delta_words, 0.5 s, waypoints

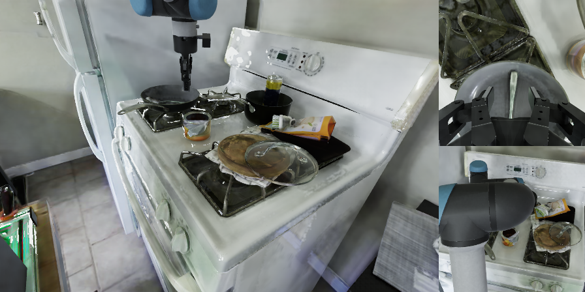R -102 231 750, 0 100 6, 6 6 -100, 48. Camera 350, 3 54 84, 100 -5 0

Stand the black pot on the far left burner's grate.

R right 148 up 41 near 61 tipaway 6 ccw 16 tipright 38 open 1
